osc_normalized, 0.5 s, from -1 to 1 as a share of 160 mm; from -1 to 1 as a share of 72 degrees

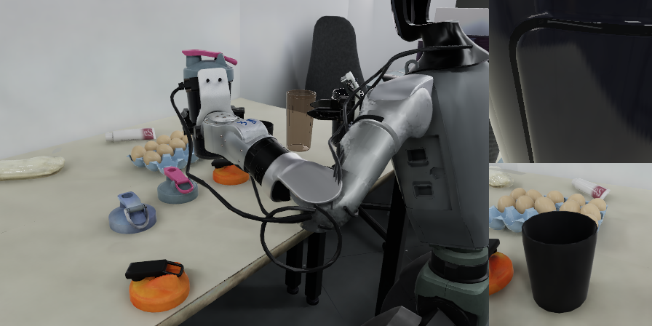R 325 -143 150, 87 49 -2, 49 -87 -2, 82. L 335 194 210, 83 -56 -4, -56 -83 2, 76. Camera -230 706 411, 63 -68 -37, -73 -68 0

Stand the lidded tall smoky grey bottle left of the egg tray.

[0.117, -0.316, -0.289, 0.002, -0.011, -0.253, -1.00, 0.023, 0.717, -0.244, -0.007, -0.008, 0.384, 0.16]
